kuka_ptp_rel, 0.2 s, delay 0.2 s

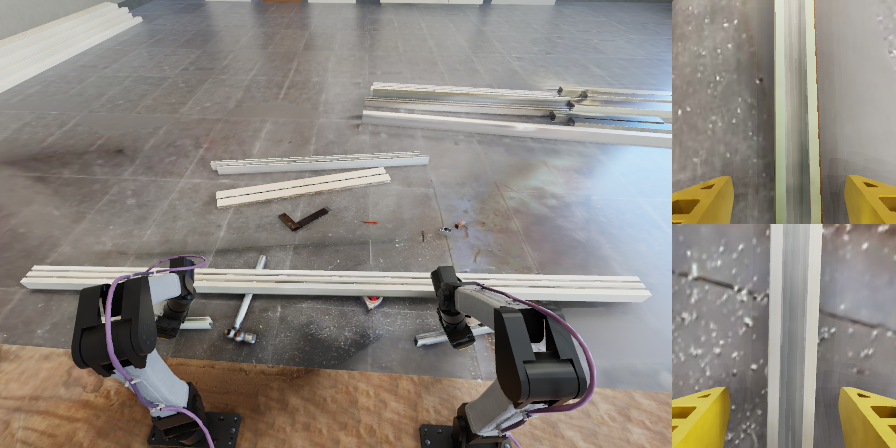R joints 5 93 46 -40 21 80, 264 -346 11, 9 -36 -93, -97 -26 0, 52. L joints 17 98 47 -31 -33 -73, 250 483 12, -5 56 -83, 100 5 -2, 51. Camera -123 -26 845, 69 4 -73, 5 -100 0

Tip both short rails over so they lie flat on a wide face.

R: PTP_REL {A1 0.06, A2 0.04, A3 0.05, A4 -0.03, A5 0.00, A6 0.06}
R: GRIP(50.5)
L: PTP_REL {A1 -0.13, A2 0.09, A3 -0.04, A4 0.09, A5 -0.03, A6 -0.19}
L: GRIP(50.1)
